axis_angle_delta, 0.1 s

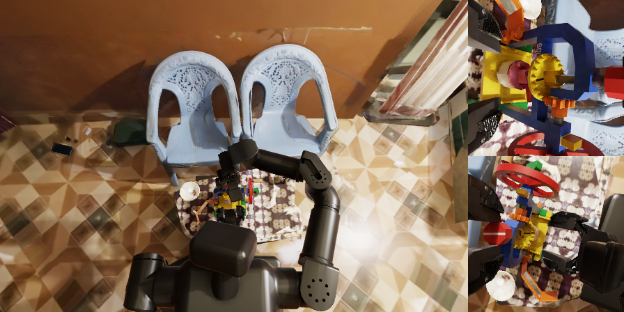R 397 16 316, -1 1 -100, -32 95 1, 32. L 339 12 157, 80 8 -60, 12 -99 2, 64. Camera 35 -27 1405, 43 2 -90, 2 -100 -1

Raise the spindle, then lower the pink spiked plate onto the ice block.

right position: 0.2 0.1 -0.5; rotation: -0.07 -0.84 -0.54 0.3; gripper: 0.0
left position: 0.0 0.0 0.0; gripper: 6.3
